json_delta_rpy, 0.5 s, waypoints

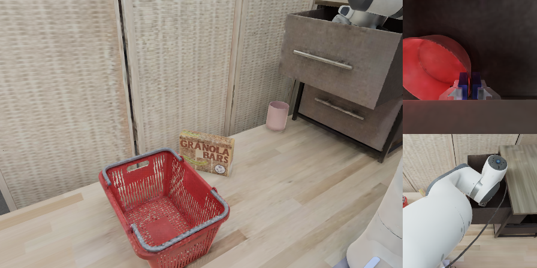R 396 -318 304, 25 5 -97, -94 24 -23, 4. Camera -71 524 544, 71 -48 -51, -55 -83 3

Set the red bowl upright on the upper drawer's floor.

{"arm": {"position": {"x": 0.6, "y": -2.3, "z": -9.7}, "rotation": {"roll": 0.1, "pitch": -0.1, "yaw": 0.1}, "grip": 0.30}}
